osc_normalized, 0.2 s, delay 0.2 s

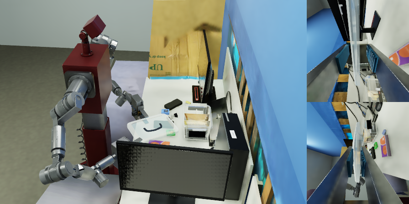R 296 -222 179, 63 77 -1, -1 0 -100, 11. L 307 -19 175, 53 -85 0, 1 0 -100, 35. Camera 503 -1498 1314, -9 82 -56, 99 10 0

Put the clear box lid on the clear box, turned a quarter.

[-0.001, -0.001, -0.007, -0.009, -0.002, 0.001, 1.00, -0.001, 0.000, 0.003, -0.007, 0.009, 0.000, 1.00]
